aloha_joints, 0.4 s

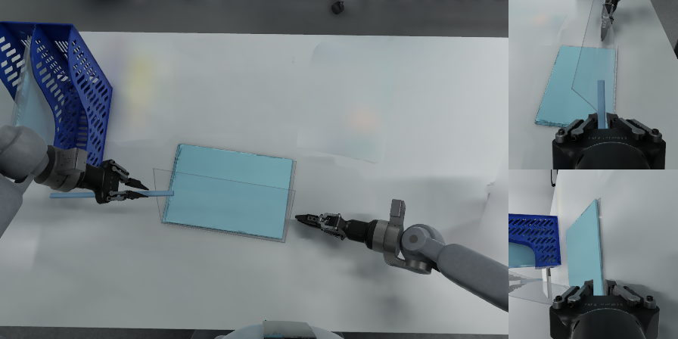R joints -31 30 -59 96 124 -19 -20, 349 -59 29, 26 88 -39, -11 -37 -92, 19. L joints 144 4 -87 -97 -37 -1 67, 369 299 164, 0 -62 -79, -100 1 -1, 15. Camera 94 48 1249, 30 1 -96, 3 -100 0
[2.512, 0.074, -1.517, -1.700, -0.654, -0.014, 1.165, 0.15, -0.539, 0.520, -1.028, 1.679, 2.163, -0.332, -0.352, 0.18]

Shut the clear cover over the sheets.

[2.568, 0.101, -1.464, -1.673, -0.552, -0.024, 1.098, 0.00, -0.539, 0.520, -1.028, 1.679, 2.163, -0.332, -0.352, 0.19]
